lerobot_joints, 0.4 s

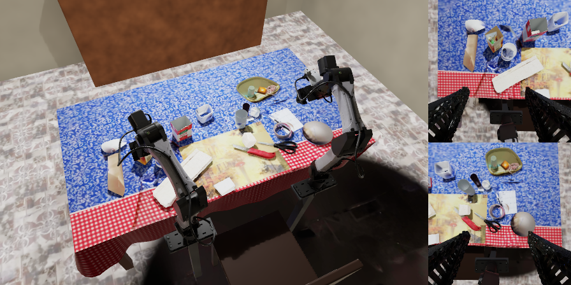R joints -14 76 100 -85 -7 -12, 271 -355 324, 48 1 -88, 0 -100 -1, 94. L joints 13 76 98 -86 5 12, 266 358 317, 44 2 -90, 0 -100 -3, 93. Camera -420 383 1233, 55 -23 -80, -39 -92 0
{"right_j1.pos": -14.1, "right_j2.pos": 76.4, "right_j3.pos": 99.6, "right_j4.pos": -85.1, "right_j5.pos": -6.7, "right_j6.pos": -12.5, "right_grip.pos": 100, "left_j1.pos": 12.5, "left_j2.pos": 76.1, "left_j3.pos": 98.2, "left_j4.pos": -85.7, "left_j5.pos": 4.5, "left_j6.pos": 11.8, "left_grip.pos": 99}

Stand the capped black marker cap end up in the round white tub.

{"right_j1.pos": -14.1, "right_j2.pos": 76.4, "right_j3.pos": 99.6, "right_j4.pos": -85.1, "right_j5.pos": -6.7, "right_j6.pos": -12.5, "right_grip.pos": 100, "left_j1.pos": 12.5, "left_j2.pos": 76.0, "left_j3.pos": 99.1, "left_j4.pos": -84.1, "left_j5.pos": 5.7, "left_j6.pos": 11.4, "left_grip.pos": 100}
